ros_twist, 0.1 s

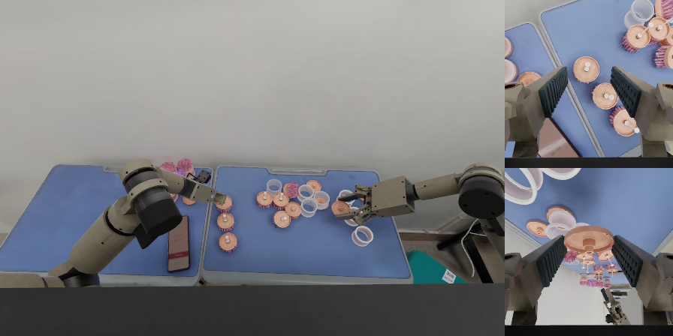R 400 -263 95, 20 59 -78, -95 30 -2, 50. L 435 104 114, 38 -28 -88, -47 -88 8, 48. Base. Head 0 53. Camera 78 0 721, 60 -1 -80, -1 -100 0

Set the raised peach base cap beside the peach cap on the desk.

right_twist: {linear: {x: 0.014, y: -0.057, z: -0.010}, angular: {x: 0.07, y: -0.01, z: -0.10}}
right_gripper: {position: 0.037}
left_twist: {linear: {x: 0.023, y: 0.043, z: -0.014}, angular: {x: 0.06, y: 0.07, z: 0.28}}
left_gripper: {position: 0.048}
cmd_vel: {linear: {x: 0.000, y: 0.000}, angular: {z: 0.00}}
head: {pan: 0.00, tilt: 0.00}
